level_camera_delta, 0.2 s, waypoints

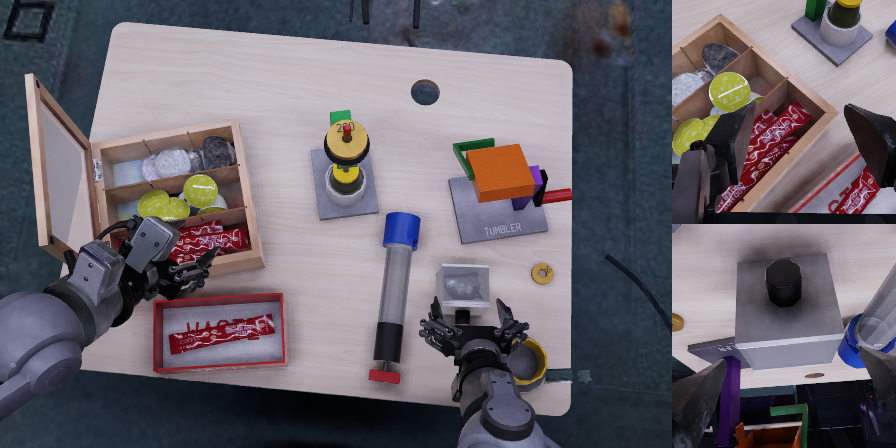R 190 1083 209, 2 70 71, -100 0 3, 88. L -185 973 272, 41 71 58, 81 1 -58, 59. Camera 1165, 0 96 29, 100 0 0

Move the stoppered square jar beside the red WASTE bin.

R501514505500501500500 L500500500500500500501
